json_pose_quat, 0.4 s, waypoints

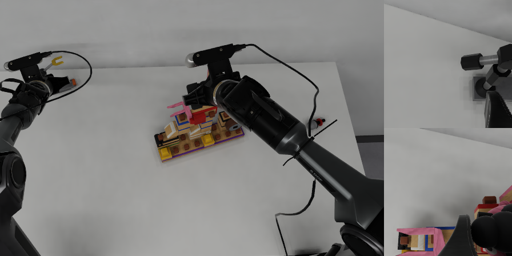R 386 -60 257, 62 18 -76, 27 -96 -1, 63. L 531 390 92, 67 23 -71, 32 -95 -1, 20. Camera 5 1 853, 43 -3 -90, -6 -100 1
{"right": {"position": [0.386, -0.060, 0.257], "rotation": [0.052, -0.931, -0.125, -0.339], "gripper": 0.063}, "left": {"position": [0.531, 0.390, 0.092], "rotation": [0.065, -0.912, -0.149, -0.377], "gripper": 0.020}}

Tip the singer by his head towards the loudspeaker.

{"right": {"position": [0.390, -0.074, 0.272], "rotation": [0.100, -0.924, -0.115, -0.350], "gripper": 0.062}, "left": {"rotation": [0.064, -0.912, -0.149, -0.377]}}
